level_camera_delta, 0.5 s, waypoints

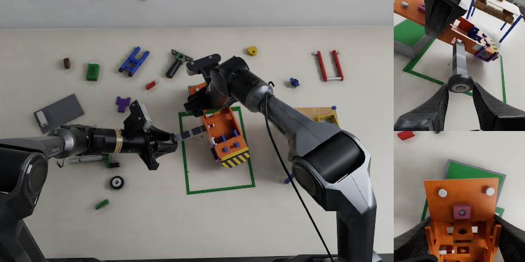R 38 761 416, -13 96 24, 91 2 40, 80. L -69 779 315, 82 54 19, 38 -27 -88, 35. Camera 850, 0 91 41, 100 0 0

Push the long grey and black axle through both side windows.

R495499497499501502459 L488491501501498498465
